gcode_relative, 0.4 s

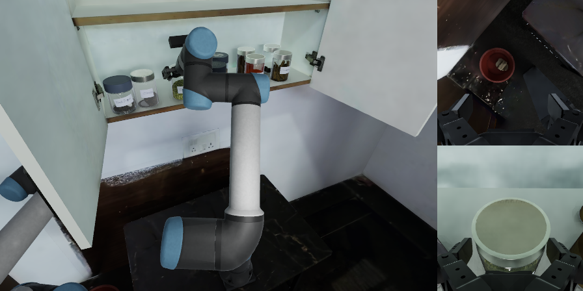R 384 -213 792, 82 7 -57, 9 -100 0, 85. L 334 303 320, -1 0 -100, -66 -75 0, 85. Camera -432 -77 1099, 75 -26 -61, -32 -95 0

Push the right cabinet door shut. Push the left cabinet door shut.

T1 G91 G1 X-13.6 Y-1.1 Z13.9 A0.0 B0.0 C0.0 S85.0
